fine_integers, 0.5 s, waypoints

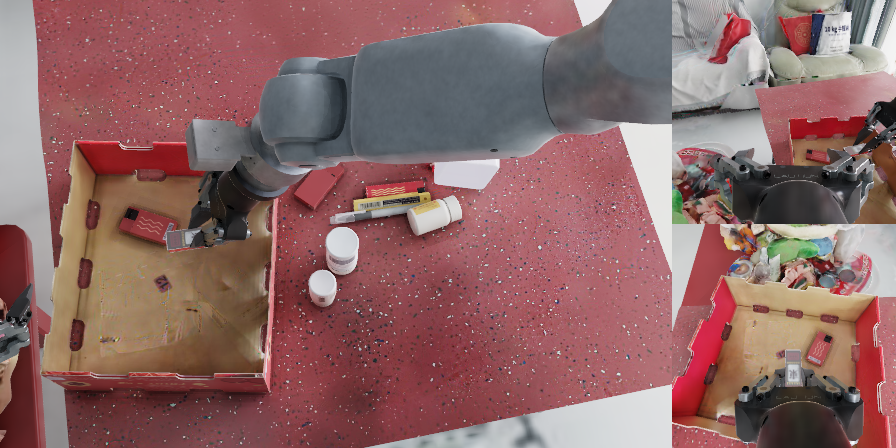R 478 114 104, 2 50 -87, 100 -4 0, 23. L 419 314 236, 79 -24 -57, -28 -96 1, 101. Camera 108 16 1035, 35 -7 -93, -19 -98 0
47841,11368,10378,-19663,-18949,-5316,2264,41908,31404,23615,26375,-3737,13798,10100

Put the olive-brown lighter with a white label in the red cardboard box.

47048,16245,2363,-19367,-19299,-5144,0,41908,31404,23615,26375,-3737,13798,10100
